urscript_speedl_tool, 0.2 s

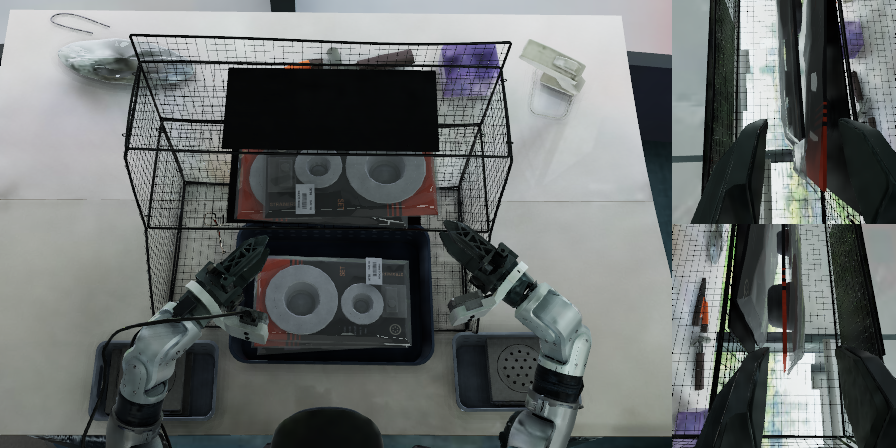R 158 880 363, -74 -3 68, 0 -100 -4, 39. L -94 887 342, 69 5 72, -5 100 -1, 39. Camera 1147, 1 92 39, 100 -1 0

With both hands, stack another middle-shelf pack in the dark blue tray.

speedl(in_tool([0.001, 0.004, 0.020, 0.01, 0.01, 0.01]), a=5) # right
rq_move(131) # right
speedl(in_tool([0.001, -0.001, 0.004, -0.01, 0.00, -0.01]), a=5) # left
rq_move(133) # left
